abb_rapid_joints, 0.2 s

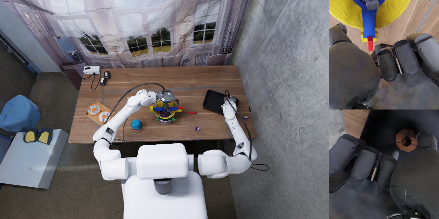R joints -52 -56 -16 -89 -53 -19 38, 535 -534 37, -16 -30 -94, -88 48 0, 48, tips -55 -139 232, -53 -199 234, -17 -148 130, 6 -146 128, 25 -145 122. L joints 18 31 48 -104 36 -17 -46, 471 -82 189, 0 0 -100, 72 -69 0, 69, tips -88 127 220, -89 209 219, -37 148 124, -17 150 123, 3 155 118. Camera -130 -5 1335, 46 -2 -89, -5 -100 -1
T_ROB_R: MoveAbsJ [-51.8,-56.3,-15.9,-89.2,-53.0,-18.7,38.2], vmax, fine, tool0;
T_ROB_R: g_MoveTo 48.4;
T_ROB_R: Set_thumb [-54.9,-139.3,231.6];
T_ROB_R: Set_index [-52.6,-198.9,233.6];
T_ROB_R: Set_middle [-17.3,-147.6,129.8];
T_ROB_R: Set_ring [6.2,-146.4,127.9];
T_ROB_R: Set_little [25.0,-145.1,122.1];
T_ROB_L: MoveAbsJ [18.0,31.4,47.5,-103.7,36.3,-17.2,-46.0], vmax, fine, tool0;
T_ROB_L: g_MoveTo 69.2;
T_ROB_L: Set_thumb [-87.6,127.2,219.8];
T_ROB_L: Set_index [-89.3,209.4,218.7];
T_ROB_L: Set_middle [-36.6,148.2,124.4];
T_ROB_L: Set_ring [-17.0,150.2,123.4];
T_ROB_L: Set_little [2.7,154.8,118.0];

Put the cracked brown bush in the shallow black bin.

T_ROB_R: MoveAbsJ [-51.7,-56.3,-15.9,-89.2,-53.0,-18.7,38.2], vmax, fine, tool0;
T_ROB_R: g_MoveTo 53.7;
T_ROB_R: Set_thumb [-55.5,-138.2,231.7];
T_ROB_R: Set_index [-52.9,-200.0,233.6];
T_ROB_R: Set_ring [6.2,-146.3,127.9];
T_ROB_L: g_MoveTo 72.0;
T_ROB_L: Set_thumb [-87.4,127.7,219.9];
T_ROB_L: Set_index [-89.0,208.5,218.9];
